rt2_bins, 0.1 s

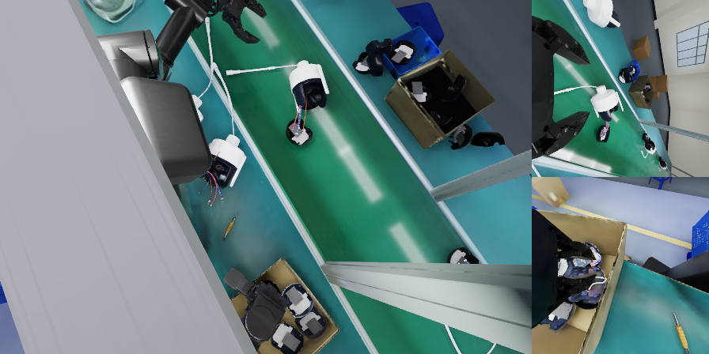R 98 -370 102, -24 -19 -95, 74 60 -31, 35. L 386 554 234, 73 -38 -57, -48 -88 -2, 103. Camera 183 -213 1206, 6 23 -97, 97 -26 0

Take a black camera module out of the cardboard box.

0 128 128 128 128 128 128 183 128 128 128 128 128 128 0
